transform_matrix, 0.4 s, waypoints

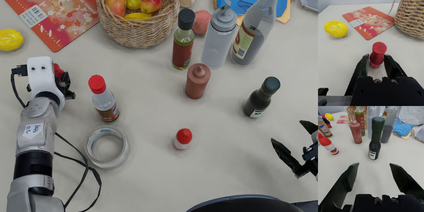R 245 -221 81, 83 35 -43, 39 -92 0, 69. L 460 249 38, 85 -3 -53, -4 -100 0, 30. Camera 99 58 668, 37 -4 -93, -12 -99 0
right matrix: 0.399 0.388 0.831 0.245 0.166 -0.922 0.350 -0.221 0.902 -0.001 -0.432 0.081; gripper: 0.069
left matrix: 0.526 -0.038 0.850 0.460 -0.017 -0.999 -0.034 0.249 0.850 0.003 -0.526 0.038; gripper: 0.030

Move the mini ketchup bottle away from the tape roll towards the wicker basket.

right matrix: 0.399 0.379 0.835 0.245 0.166 -0.925 0.341 -0.221 0.902 0.003 -0.432 0.082; gripper: 0.070
left matrix: 0.526 -0.043 0.850 0.464 -0.030 -0.999 -0.032 0.246 0.850 -0.009 -0.526 0.038; gripper: 0.019
